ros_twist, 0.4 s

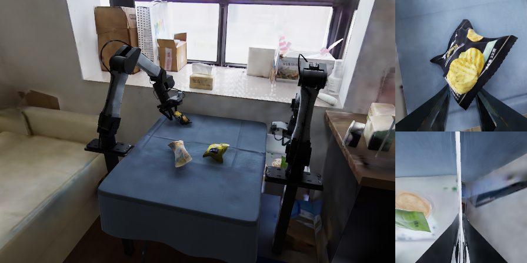R 346 -377 -54, 11 26 -96, 99 1 12, 5. L 336 214 24, -12 -46 -88, -98 20 3, 45. Camera -879 -256 671, 84 23 -50, 26 -96 0

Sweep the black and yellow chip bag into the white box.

right_twist: {linear: {x: 0.000, y: 0.000, z: 0.000}, angular: {x: 0.00, y: 0.00, z: 0.00}}
right_gripper: {position: 0.000}
left_twist: {linear: {x: -0.041, y: -0.186, z: -0.003}, angular: {x: -0.18, y: 0.05, z: -0.22}}
left_gripper: {position: 0.045}
